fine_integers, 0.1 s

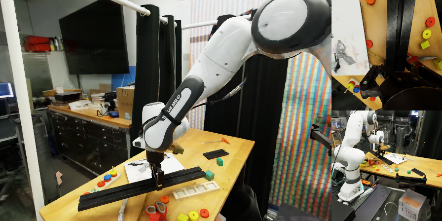R 586 111 77, 1 -1 -100, -92 38 -1, 63. Camera 118 473 539, 72 -65 -24, -68 -73 -3
58565,11139,7687,-17486,26087,-120,6337

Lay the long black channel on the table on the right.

57444,11306,9243,-17519,26138,59,2377
